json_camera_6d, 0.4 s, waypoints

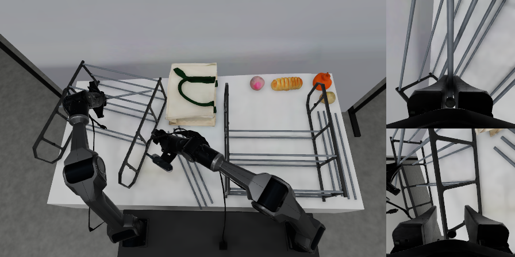R -132 44 900, -60 -9 79, 63 57 54, 41. L -379 -124 1002, -1 -16 99, 17 97 16, 8. Camera 1084, -8 -38 -92
{"right": {"position": [-0.132, 0.044, 0.900], "rotation": [0.496, -0.820, 0.285, 0.626, 0.565, 0.537], "gripper": 0.041}, "left": {"position": [-0.379, -0.124, 1.002], "rotation": [0.985, -0.170, -0.017, 0.171, 0.973, 0.158], "gripper": 0.008}}

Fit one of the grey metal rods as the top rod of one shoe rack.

{"right": {"position": [-0.222, 0.076, 0.937], "rotation": [0.399, -0.885, 0.239, 0.597, 0.449, 0.665], "gripper": 0.040}, "left": {"position": [-0.414, -0.126, 1.036], "rotation": [0.960, -0.279, -0.040, 0.281, 0.940, 0.195], "gripper": 0.000}}
